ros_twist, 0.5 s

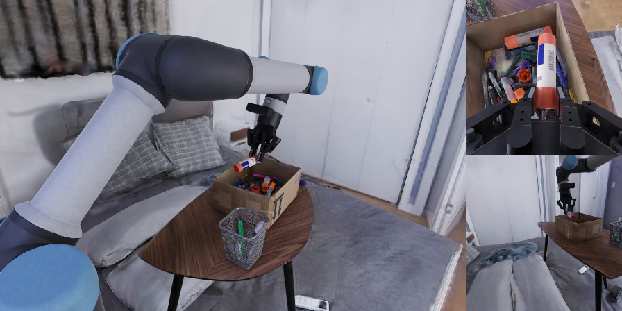R 682 75 140, -47 6 -88, 20 98 -4, 25. Camera -88 -359 544, 75 51 -42, 57 -82 1

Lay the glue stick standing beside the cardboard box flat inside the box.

twist: {linear: {x: -0.004, y: -0.001, z: -0.054}, angular: {x: 0.03, y: 0.04, z: 0.02}}
gripper: {position: 0.000}
